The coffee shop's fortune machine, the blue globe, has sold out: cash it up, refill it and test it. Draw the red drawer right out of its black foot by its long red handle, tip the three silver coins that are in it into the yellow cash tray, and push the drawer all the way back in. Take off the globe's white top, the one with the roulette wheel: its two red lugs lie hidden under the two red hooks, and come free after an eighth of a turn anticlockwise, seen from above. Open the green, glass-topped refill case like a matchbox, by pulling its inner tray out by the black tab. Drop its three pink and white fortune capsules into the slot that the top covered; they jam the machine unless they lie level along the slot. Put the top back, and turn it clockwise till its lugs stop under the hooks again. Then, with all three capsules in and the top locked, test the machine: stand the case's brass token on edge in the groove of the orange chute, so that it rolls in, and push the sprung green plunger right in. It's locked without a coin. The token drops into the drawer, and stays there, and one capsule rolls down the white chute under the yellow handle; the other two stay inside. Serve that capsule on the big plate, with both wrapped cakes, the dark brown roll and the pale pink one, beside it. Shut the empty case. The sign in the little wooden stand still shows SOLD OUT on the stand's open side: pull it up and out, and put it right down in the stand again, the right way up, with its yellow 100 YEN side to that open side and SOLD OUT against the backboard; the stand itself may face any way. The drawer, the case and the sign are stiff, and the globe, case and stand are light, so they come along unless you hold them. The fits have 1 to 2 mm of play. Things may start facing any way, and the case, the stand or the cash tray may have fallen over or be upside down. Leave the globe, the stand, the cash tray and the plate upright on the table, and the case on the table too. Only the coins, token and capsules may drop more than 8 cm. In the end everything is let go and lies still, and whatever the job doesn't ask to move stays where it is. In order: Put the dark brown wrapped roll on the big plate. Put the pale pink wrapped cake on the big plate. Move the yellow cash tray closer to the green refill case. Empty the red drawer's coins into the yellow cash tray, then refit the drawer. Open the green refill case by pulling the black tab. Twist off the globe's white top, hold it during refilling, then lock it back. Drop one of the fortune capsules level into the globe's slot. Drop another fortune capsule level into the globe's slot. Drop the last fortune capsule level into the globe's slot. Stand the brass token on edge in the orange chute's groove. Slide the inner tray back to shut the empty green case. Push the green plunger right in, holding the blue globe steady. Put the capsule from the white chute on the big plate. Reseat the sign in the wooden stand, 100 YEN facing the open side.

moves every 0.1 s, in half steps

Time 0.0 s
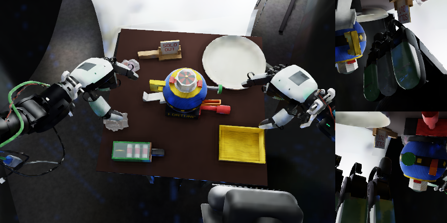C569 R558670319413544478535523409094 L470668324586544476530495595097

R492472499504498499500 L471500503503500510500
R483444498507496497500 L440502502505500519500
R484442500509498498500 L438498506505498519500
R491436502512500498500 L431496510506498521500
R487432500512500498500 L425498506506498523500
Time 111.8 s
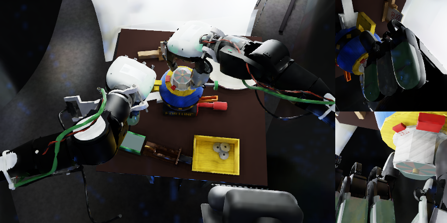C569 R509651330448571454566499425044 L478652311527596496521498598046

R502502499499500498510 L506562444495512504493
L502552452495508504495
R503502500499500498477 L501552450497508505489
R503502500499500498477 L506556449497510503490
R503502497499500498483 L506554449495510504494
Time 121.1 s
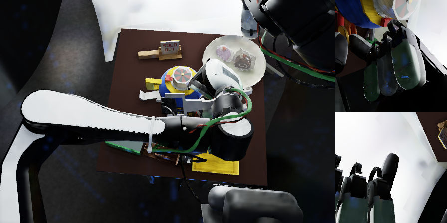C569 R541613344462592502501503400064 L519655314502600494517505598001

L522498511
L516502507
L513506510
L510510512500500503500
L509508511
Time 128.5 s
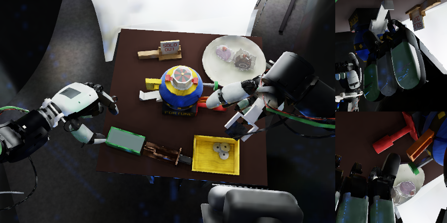C569 R530655312428546552438425480056 L458670305579554472534500594059

R492504478492518509500 L483556488496496495500
R491502476492518509494 L487552484498496494500
R487498477491528515494 L488548489500492490500
R483494470487530518495 L490536490498494494500
R483492470487530518500 L498522488
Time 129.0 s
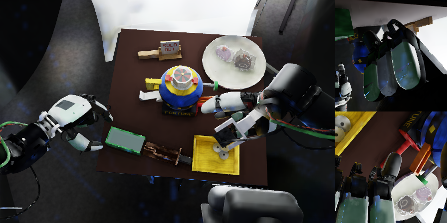C569 R526655307436542564446416501051 L454681303583550475529500596059

R483492473485530517500 L503506495
R482494474485530517500
R482496474484530515495
R482498474483528514495
R483502475480528513495
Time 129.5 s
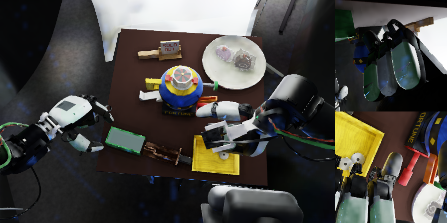C569 R522654301450544574461412526048 L454681302583550475529500596059

R482504478479528512500
R484508480476528509500
R484510480477528506500
R484514480475526504500
R482518478475524504500
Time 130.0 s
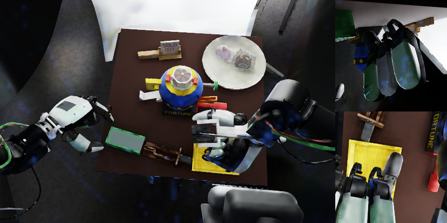C569 R518656296467557575478418552046 L454681302583550475529500596059

R482520481474526503500
R483522483473526501500
R485524484473524499500
R485526484473524496500
R485526484472524494500
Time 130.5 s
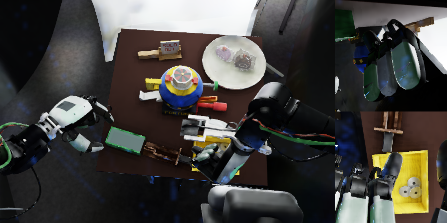C569 R515662292485574565492433574046 L454681302583550475529500596059

R483526483472524494500
R483526485471522493500
R483528485471522493500
R483528485471522490500
R482528484473522489500
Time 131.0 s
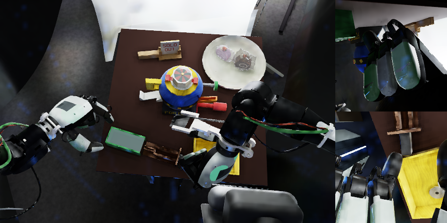C569 R513668289505589546507454588046 L454681302583550475529500596059

R482528484474520487500
R482528484474520487500
R487518490484510493500
R485516491487508493500
R488516492484512490500
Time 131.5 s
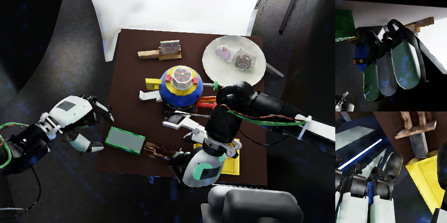C569 R510674286519594528517468593046 L454681302583550475529500596059

R490516490485510491500
R489512493491506495500
R492512493489506493500
R492512493488506492500
R492512493488506492500
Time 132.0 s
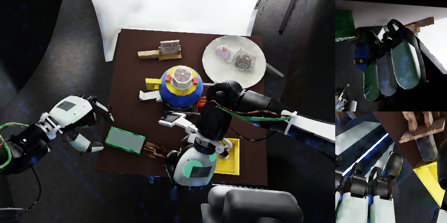C569 R509677285528595517522477595046 L454681302583550475529500596059

R492512493489506493500
R493508495495504497500
R497504497
hold
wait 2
R510518502 L515510493
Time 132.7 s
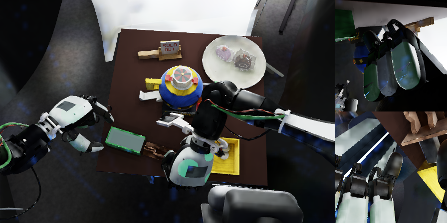C569 R508678284530595513524480595046 L454681302583550475529500596059

R518534503 L528518487
R521542504 L539520484
R518540506 L539522481
R511524504500502500460 L524512488497500497463
R507510502500502497460 L512504493499500498463
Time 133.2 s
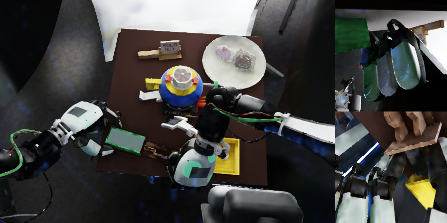C569 R510685285529595513524479595023 L460685300583550475530499595049

R507506499500500497471 L504502499500500500474
R503502497499500498488 L501500502499498498481
R503502497499500498488 L501500502500498500481
R503502497499500498488 L501500502500498500481
R480502503
R456502512
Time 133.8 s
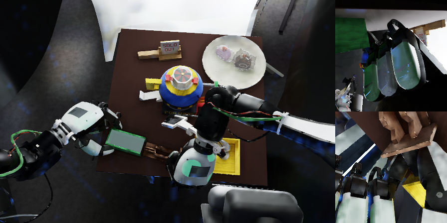C569 R510685286531594512525480595015 L460685300583550474530499595047

R430502518 L507500499
R414502521 L515500496
R437500515 L513500497
R438502512 L516500495
R437502515 L518500493
